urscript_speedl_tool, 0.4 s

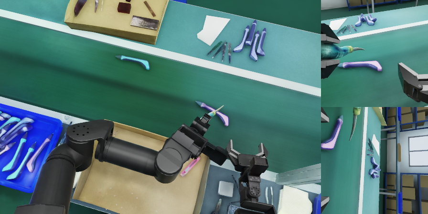R 320 989 230, 10 26 96, 99 2 -11, 107. L 167 944 292, 44 67 60, -39 74 -55, 28. Camera 1108, 0 94 34, 100 0 0

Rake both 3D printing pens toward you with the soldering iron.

speedl(in_tool([0.000, 0.000, 0.000, 0.00, 0.00, 0.00]), a=5) # right
rq_move(0) # right
speedl(in_tool([-0.135, -0.014, 0.003, -0.06, -0.15, -0.15]), a=5) # left
rq_move(255) # left
